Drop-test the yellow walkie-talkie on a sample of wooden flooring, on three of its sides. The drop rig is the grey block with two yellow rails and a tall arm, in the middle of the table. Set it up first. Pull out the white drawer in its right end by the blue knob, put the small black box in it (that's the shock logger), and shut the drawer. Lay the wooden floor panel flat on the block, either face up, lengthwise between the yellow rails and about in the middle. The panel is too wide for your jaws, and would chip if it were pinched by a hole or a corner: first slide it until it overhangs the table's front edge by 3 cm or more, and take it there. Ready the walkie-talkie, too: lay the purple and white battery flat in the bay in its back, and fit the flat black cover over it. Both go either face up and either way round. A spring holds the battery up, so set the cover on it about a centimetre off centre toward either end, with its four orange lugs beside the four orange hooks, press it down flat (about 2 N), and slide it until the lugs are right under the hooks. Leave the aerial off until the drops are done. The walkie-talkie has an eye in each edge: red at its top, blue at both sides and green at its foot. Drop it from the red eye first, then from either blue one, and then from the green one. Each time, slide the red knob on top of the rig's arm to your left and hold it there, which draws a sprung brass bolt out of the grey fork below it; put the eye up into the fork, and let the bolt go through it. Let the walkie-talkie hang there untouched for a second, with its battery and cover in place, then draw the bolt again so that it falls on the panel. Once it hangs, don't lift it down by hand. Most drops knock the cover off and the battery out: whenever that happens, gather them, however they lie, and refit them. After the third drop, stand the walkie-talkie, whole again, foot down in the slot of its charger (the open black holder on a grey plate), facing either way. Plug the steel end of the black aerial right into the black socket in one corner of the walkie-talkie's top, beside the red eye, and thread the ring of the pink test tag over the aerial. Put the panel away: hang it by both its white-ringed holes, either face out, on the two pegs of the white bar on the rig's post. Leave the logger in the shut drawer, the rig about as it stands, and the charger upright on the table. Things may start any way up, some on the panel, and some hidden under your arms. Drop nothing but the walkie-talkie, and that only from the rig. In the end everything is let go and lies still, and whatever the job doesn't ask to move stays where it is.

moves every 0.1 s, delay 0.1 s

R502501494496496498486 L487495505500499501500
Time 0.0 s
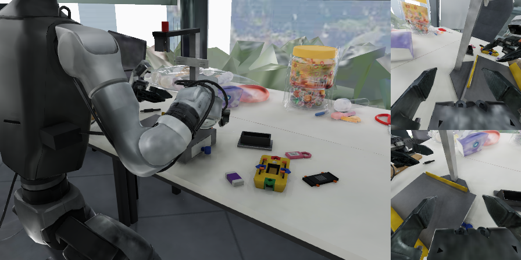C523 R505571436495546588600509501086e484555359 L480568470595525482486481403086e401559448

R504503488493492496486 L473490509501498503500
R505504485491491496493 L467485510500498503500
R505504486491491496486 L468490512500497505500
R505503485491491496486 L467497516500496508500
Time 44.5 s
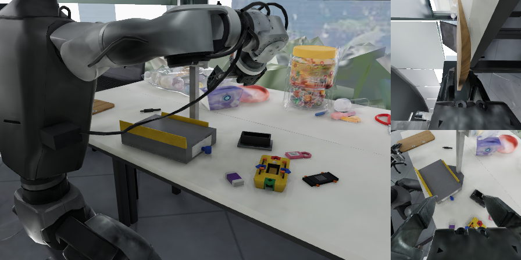C523 R519545419469565569590498543085e498510356 L381589479507500600502600499011e364547416

L498500501500498500494
L498500501500499500494
L499500500500499500494
hold
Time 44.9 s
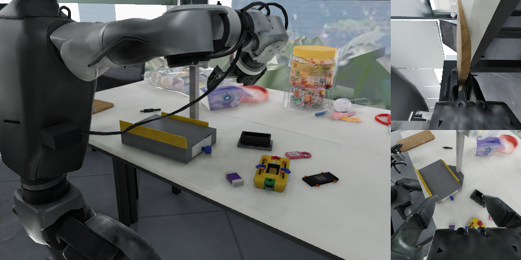C523 R519545419469565569590498543085e498510356 L381589479506501600502600499007e364547416

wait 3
L500486500
L500472500
L506464496501504500494
L514462494503508498494
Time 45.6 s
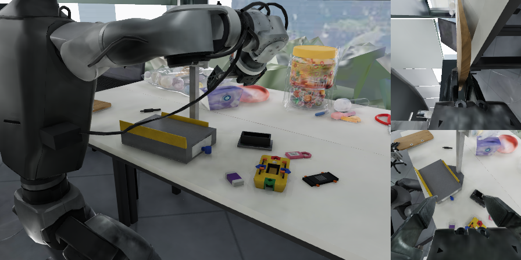C523 R519545419469565569590498543085e498510356 L379585478505504600501600496007e361542415

L522467487504515498494
L527471482504520498494
L532476478504523498494
L534479477503524497494
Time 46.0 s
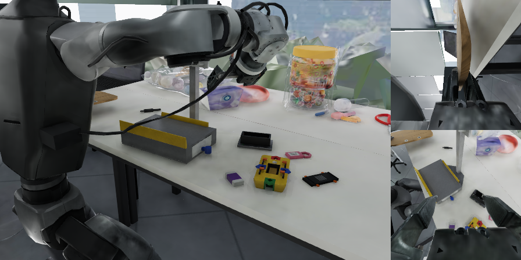C523 R519545419469565569590498543085e498510356 L385576473521504598499600496007e357533415

L536482478503524497494
L537483479503524497494
L539485481502524497494
L540487482502524497494
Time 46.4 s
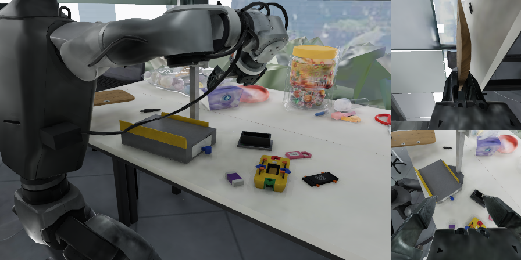C523 R519545419469565569590498543085e498510356 L396571467547503588499600497007e355527419

L540489483501524497494e500497511
L541491483501524497494e501499511
L542490484501524497494
L543490485501524498494
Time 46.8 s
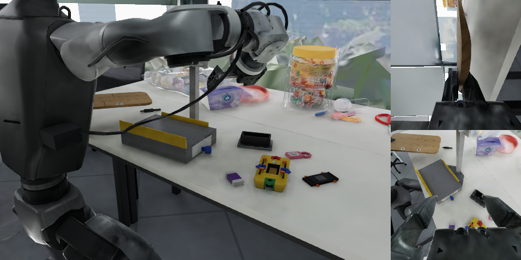C523 R519545419469565569590498543085e498510356 L409569462569503572499600497007e355526424

L542492485500524498494
L542493486500524498494
L543494487500524497494
L543495487500524498494
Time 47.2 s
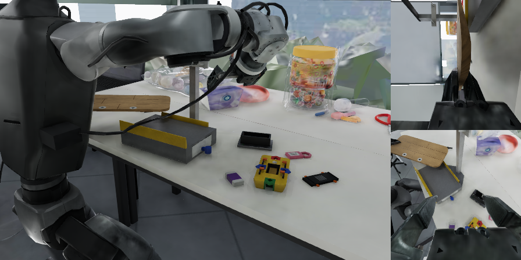C523 R519545419469565569590498543085e498510356 L426567459588502547498600498007e357528433

L543496489499523498494
L542499491499523499494
L528501493499516499494
L527503496499514499494
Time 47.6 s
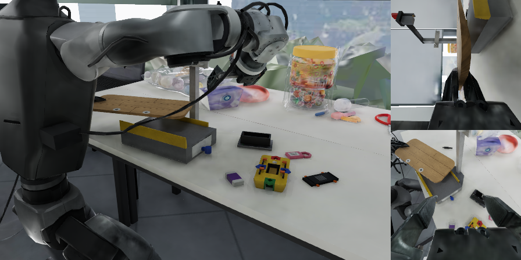C523 R519545419469565569590498543085e498510356 L441566457597501522499600499007e362534440

L528503499499513499494
L531500501499514498494
L517501499498509500494
L514501500498507499494
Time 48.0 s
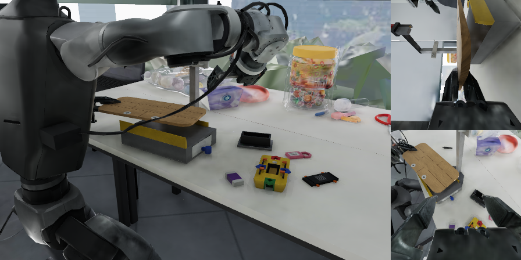C523 R519545419469565569590498543085e498510356 L449568457599502510498600498007e366538445

L515499501499507498494
L518497502500507497494
L514497501500506498494
L512496502500505498494
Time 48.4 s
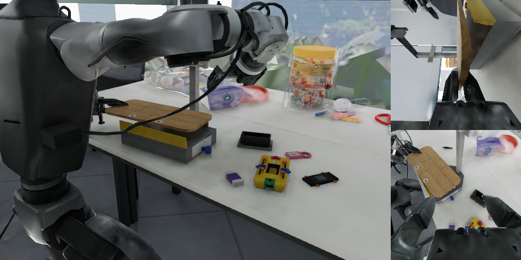C523 R519545419469565569590498543085e498510356 L454570457600503502497600497007e370541448

L511495503500505498494
L511495503500504497494
L511494502500504497494
L511494502500504497494
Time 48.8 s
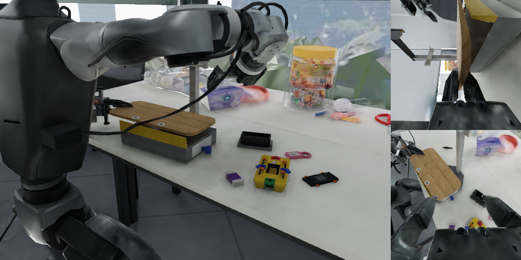C523 R519545419469565569590498543085e498510356 L457571457600504497496600497007e373543450

L508493502500503497494
L505493503500501497494
L504492503500500497494
L504490503500500496494
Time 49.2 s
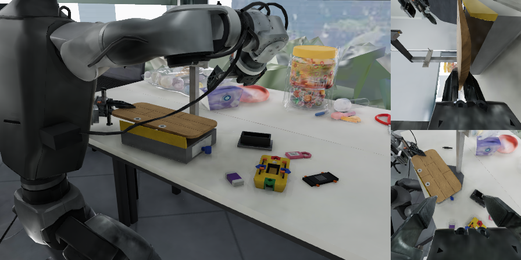C523 R519545419469565569590498543085e498510356 L459572457600505494495600497007e375544451

L504490503500500496494
L504490503501500496494
L503491502501500496494
L502494502
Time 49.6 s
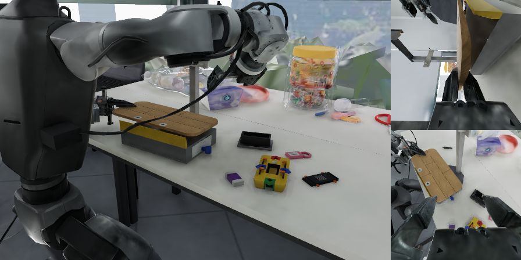C523 R519545419469565569590498543085e498510356 L459571457600503494496600497007e375544451

L502496501
L501498501
hold
hold
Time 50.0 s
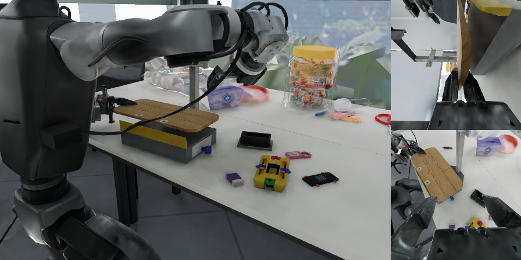C523 R519545419469565569590498543085e498510356 L460569458600501494499600497007e375544451

hold
L501503496502500503494
L503505491504499505494
L503509491503500504494
L502512494
L500511496
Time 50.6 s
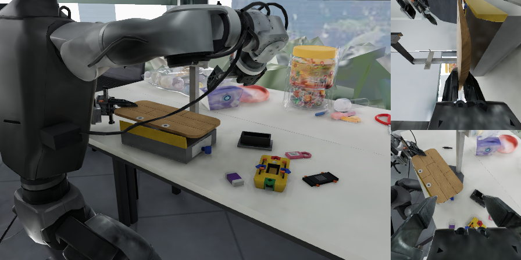C523 R519545419469565569590498543085e498510356 L461571456600504495496600500007e375545451

L499511498
L499509497
L499510498
L499507497501500501522
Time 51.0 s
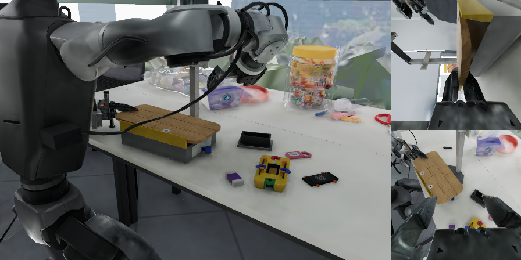C523 R519545419469565569590498543085e498510356 L460574456600505495495600500007e376546450

L500505498501500501522
L499505498501500502515
L499504497
L499504497
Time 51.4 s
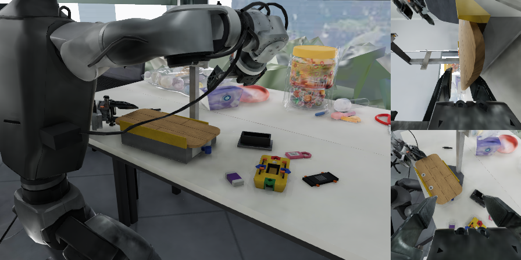C523 R519545419469565569590498543085e498510356 L461574456600504495496600500027e376547450

L499504497
L499504497
L499503498
L499502499
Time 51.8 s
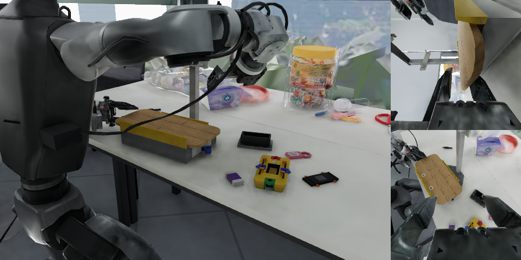C523 R519545419469565569590498543085e498510356 L461575456600505495495600501027e377547450

L499504499499501499500
L499507500497500497500
L499508501497500495500
L500505501498500497500
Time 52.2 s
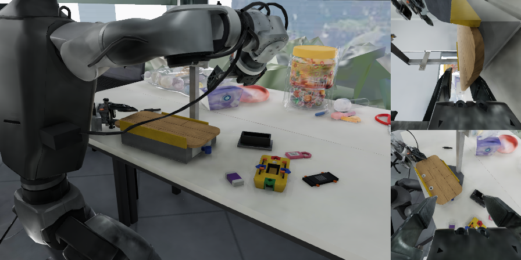C523 R519545419469565569590498543085e498510356 L460576455600503495497600499027e377548450

L500504501
hold
hold
hold
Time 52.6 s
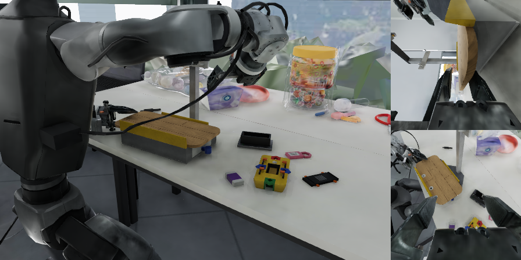C523 R519545419469565569590498543085e498510356 L460577455600501494499600498027e378548450

hold
R508510497500506501500 L486500506500500500505
R516520493500512501500 L472500512500500500505
R517518493501513500500 L472500512
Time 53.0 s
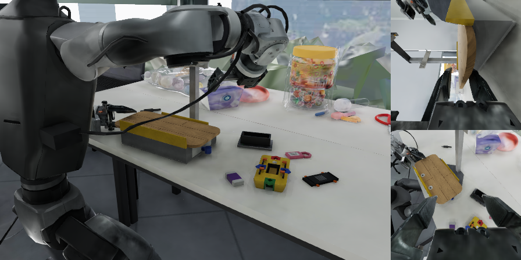C523 R521547418471566569592499539085e498510355 L458577456600501494499600498030e377547450

R519519494502515499500 L480494511495498501507
R522523493502518500500 L483489510490496502507
R526528490502520500500 L489483508484494504510
R527528490502521500500 L496479506480494505507
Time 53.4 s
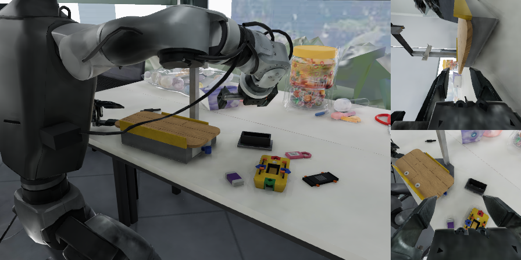C523 R527556414485566574598499520085e498511354 L449576460600504496496600492039e372541450

R527530489502521500500 L501478504478493505511
R527530489501522500500 L501479504478493505508
R528531488501522500500 L501481503478493505511
R528531487500522500500 L501483504478493506508
